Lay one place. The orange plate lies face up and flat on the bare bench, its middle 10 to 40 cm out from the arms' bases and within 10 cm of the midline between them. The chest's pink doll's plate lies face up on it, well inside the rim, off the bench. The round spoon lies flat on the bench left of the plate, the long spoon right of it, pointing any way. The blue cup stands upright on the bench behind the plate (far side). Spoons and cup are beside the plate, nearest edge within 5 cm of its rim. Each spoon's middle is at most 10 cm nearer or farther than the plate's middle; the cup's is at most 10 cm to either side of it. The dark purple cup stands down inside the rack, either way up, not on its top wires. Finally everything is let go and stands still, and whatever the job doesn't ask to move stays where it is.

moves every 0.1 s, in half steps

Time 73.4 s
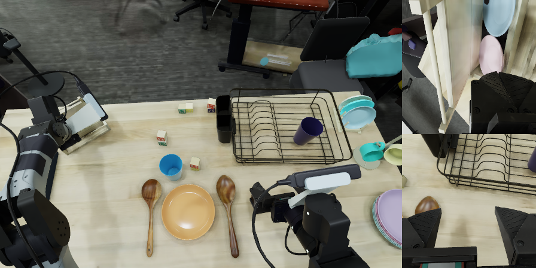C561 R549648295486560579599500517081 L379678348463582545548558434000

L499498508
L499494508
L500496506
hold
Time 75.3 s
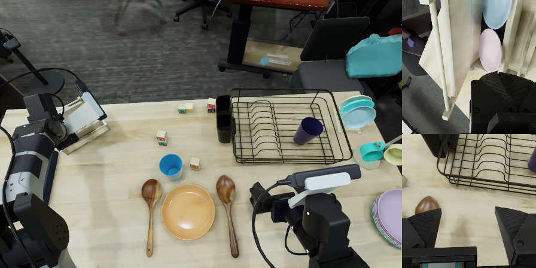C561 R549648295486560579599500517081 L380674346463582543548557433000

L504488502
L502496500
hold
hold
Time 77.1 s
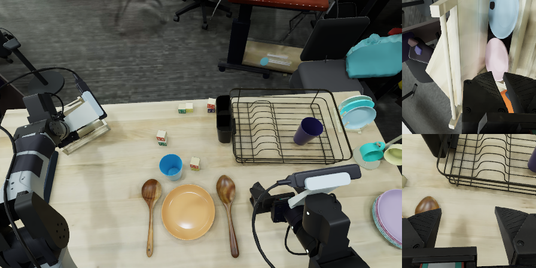C561 R549648295486560579599500517081 L380674350466580549545560434016

L488560497492502499500
L490558497492502499500
L490558497490502499500
L490560495490502499500
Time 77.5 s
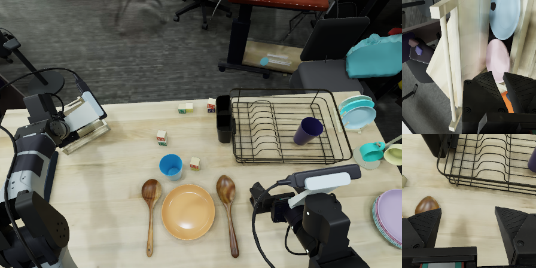C561 R549648295486560579599500517081 L379676350466580549545560434016

L490556493490502499500
L494538494494502500500
L498516496
L502506498
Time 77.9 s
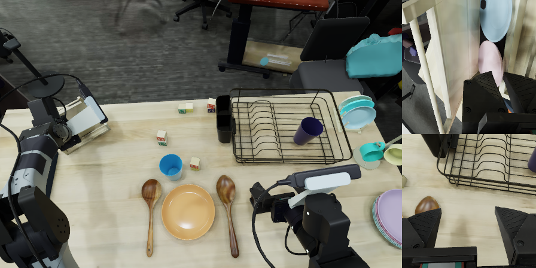C561 R549648295486560579599500517081 L378681349466582547545558431016

hold
L504502498
L502502498
L502502498
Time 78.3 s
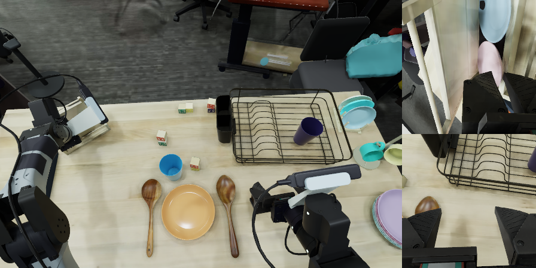C561 R549648295486560579599500517081 L378682349466582547544558431016

hold
hold
L502498498498500500495
L502500498498500500495
L502500498498500500493
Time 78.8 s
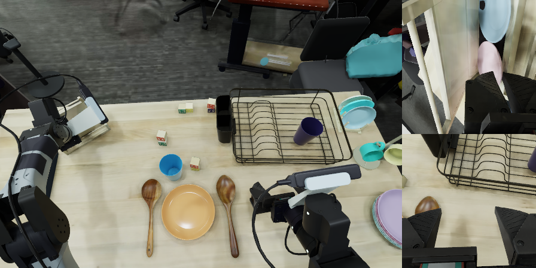C561 R549648295486560579599500517081 L378682349466582547544558431010

L502500498498500500494
L502498498500500500495
L502498500
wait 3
L500490500
L500484500502500502505
L500476500
L500470500504500504500
L498470500
L496470500
L496470500
L496470500
L496470500
L496470500
L496470500
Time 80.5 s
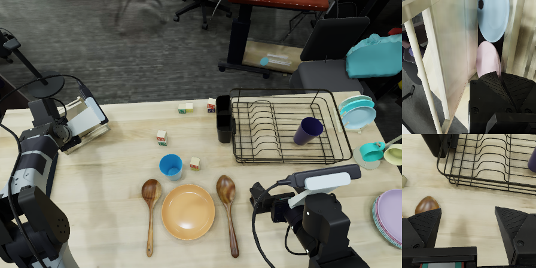C561 R549648295486560579599500517081 L378682349466582546544557431003

L498472500
L498476500
L498486502
hold
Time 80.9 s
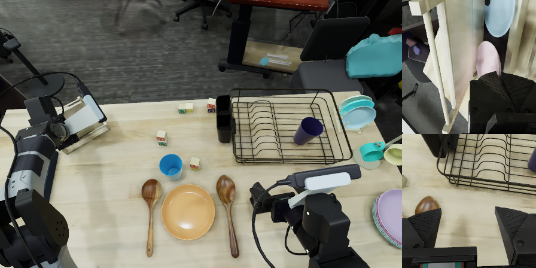C561 R549648295486560579599500517081 L378678349465581548544559432003

L500504502
L500506502
L498504502
L498504502
L498506502
L500504502
L500504502
L500504502
L498504502
L504486494
L509468487502500500500
L520438471506502502500
L529410456508504505500
L542378443514510507500
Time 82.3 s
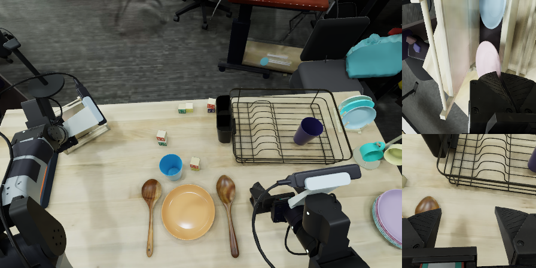C561 R549648295486560579599500517081 L380672344464580548543560432003

L551360440517514509500
L567374429518522507500
L582394426518528507500
L608436422512536503500
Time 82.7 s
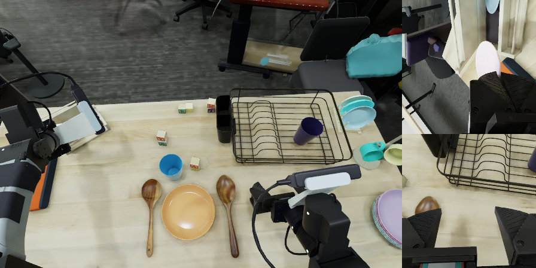C561 R549648295486560579599500517081 L389652331465574558533568434003

L628466421508544501500
L644490424506550498500
L650504425506552498500
L650506427506552498500
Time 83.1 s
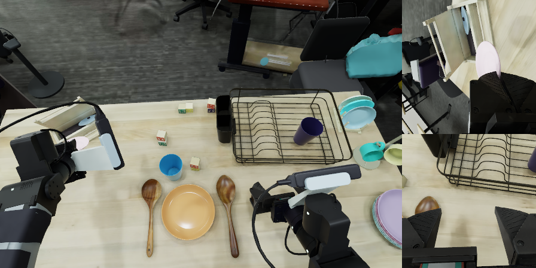C561 R549648295486560579599500517081 L411650316478573565517568429003

L650506427508552499500
L650506427508552497500
L650508423506550496500
L648512421504550496500
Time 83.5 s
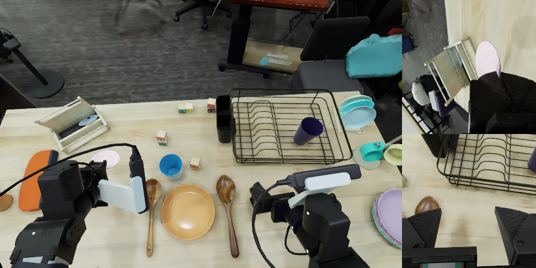C561 R549648295486560579599500517081 L435651304496570571498571430003

L647516415502548496500
L643524408498548496500
L639530406494546496500
L629540411492540497500
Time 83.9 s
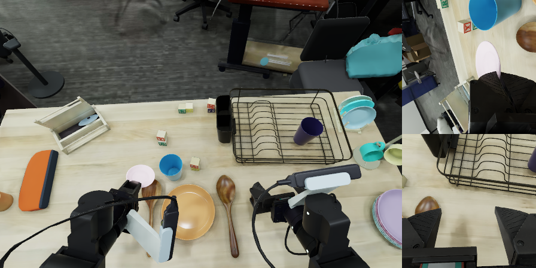C561 R549648295486560579599500517081 L460652290518567572478574436003

L619552414492532497500
L599572429492524497500
L584582444494518498500
L564588471498510496500
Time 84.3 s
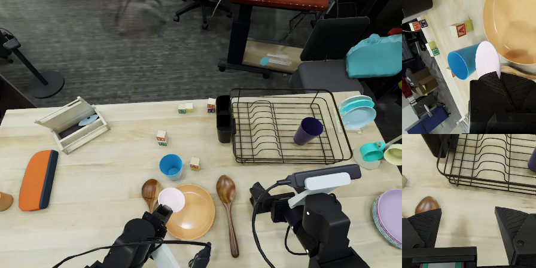C561 R549648295486560579599500517081 L478664276531571563463570439003

L557590488502504494500
L548584502505500492500
L546574505507500490500
L537548513509498487500
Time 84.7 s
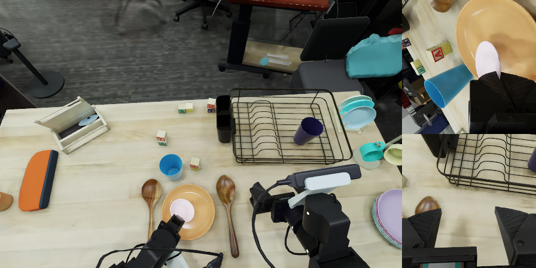C561 R549648295486560579599500517081 L484681273531573560458568439003

L531532516509498487500
L523518518507496486500
L517516515507496488500
L511510509505496490500
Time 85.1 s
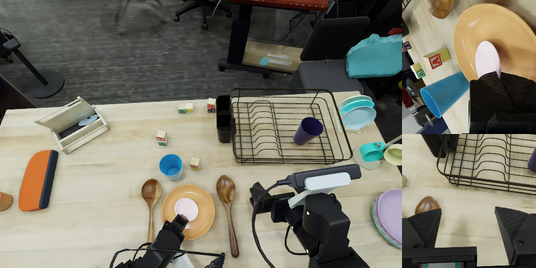C561 R549648295486560579599500517081 L486685275533571562460571441002

L508506505503498492500
L508500503500498494500
L506502500500498494500
L504504498
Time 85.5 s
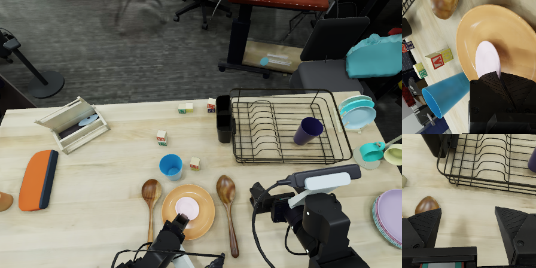C561 R549648295486560579599500517081 L487685275534569564462572442002

L502506498
L500506498
L500506498
L500504498
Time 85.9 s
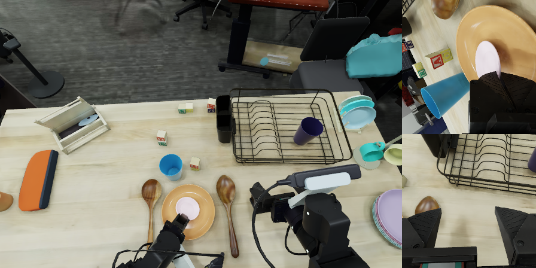C561 R549648295486560579599500517081 L487685275534569564463573442002

hold
hold
hold
hold
L500500498498500500514
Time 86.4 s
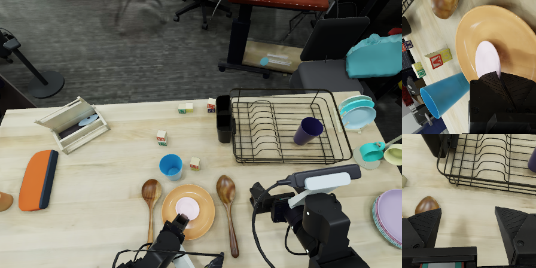C561 R549648295486560579599500517081 L487686275534569564464573442005

L500500498498500500512
L500500498498500500507
hold
hold
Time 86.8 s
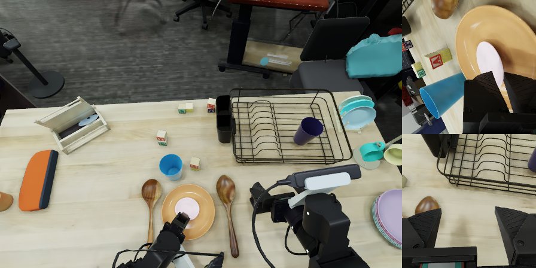C561 R549648295486560579599500517081 L487686275535569564464573441014

hold
L495486490
L489470481
L480446474500498498500
L472432474500492496500
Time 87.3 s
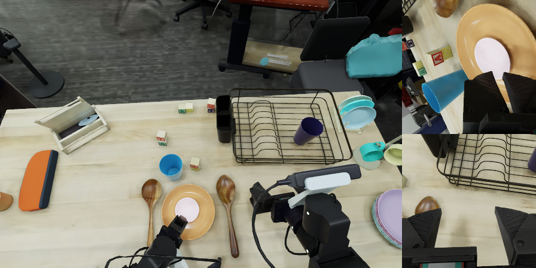C561 R549648295486560579599500517081 L485681272536568564465573441014

L443428488495470484511
L414432500490450475511
L387436512485430463518
L376434519481420455512
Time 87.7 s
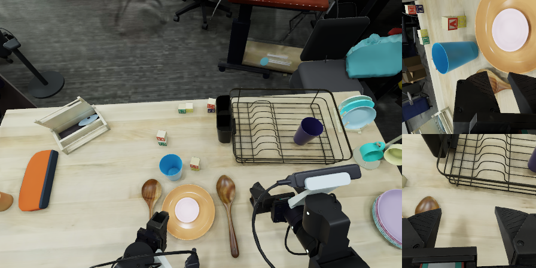C561 R549648295486560579599500517081 L473668273529563572493576436033

L384436518484422449516
L395436514488426447510
L415444508492438451512
L427448507493446455508
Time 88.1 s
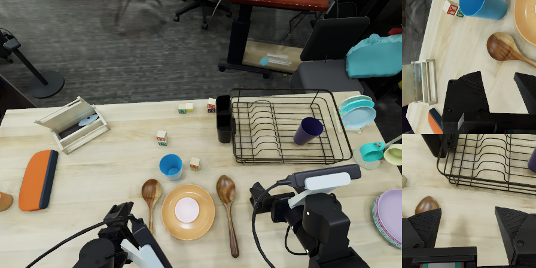C561 R549648295486560579599500517081 L455659276514561578538570439051

L443454506497458462509
L453454509500466466505
L469462506502476472500
L480464505504482478500
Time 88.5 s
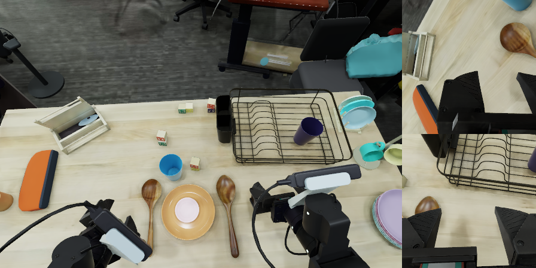C561 R549648295486560579599500517081 L446655277508560579560561448058

L494472504505492486500
L498476504505496492500
L500478504504498496500
L500478504
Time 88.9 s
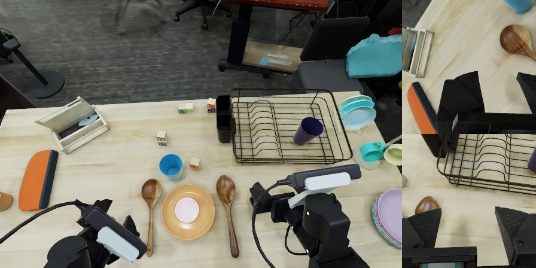C561 R549648295486560579599500517081 L446654277508560579564558449058

L498478504
L498478504
L498482504
L498488504
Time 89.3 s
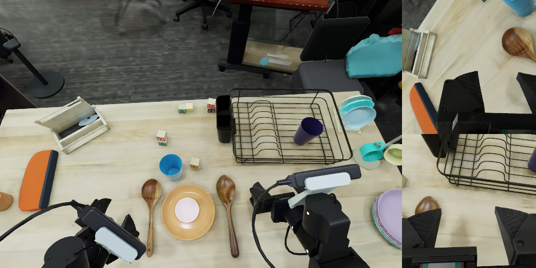C561 R549648295486560579599500517081 L446652278508559580564559450058

L498496502
hold
hold
hold
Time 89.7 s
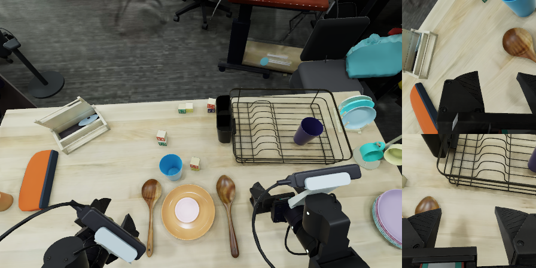C561 R549648295486560579599500517081 L446652278508559580564559451058

hold
hold
hold
hold
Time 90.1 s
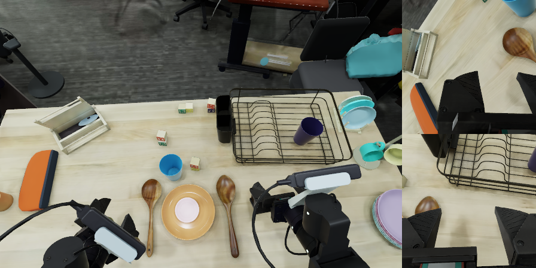C561 R549648295486560579599500517081 L446652278508559581564559451058

hold
hold
hold
hold
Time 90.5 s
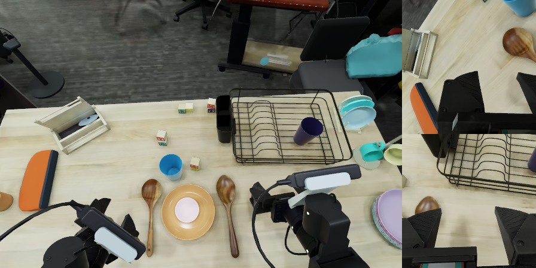C561 R549648295486560579599500517081 L446652278508559581564559451058

done
